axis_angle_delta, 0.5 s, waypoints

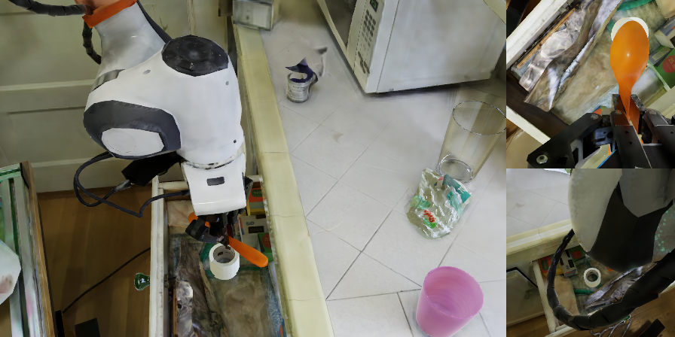R 377 -90 21, 7 2 -100, 86 51 7, 13. Camera 239 -527 641, 27 64 -72, 92 -39 0

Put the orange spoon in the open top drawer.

position: -0.8 -4.8 -13.7; rotation: 0.04 -0.02 -1.00 25.2; gripper: 0.0
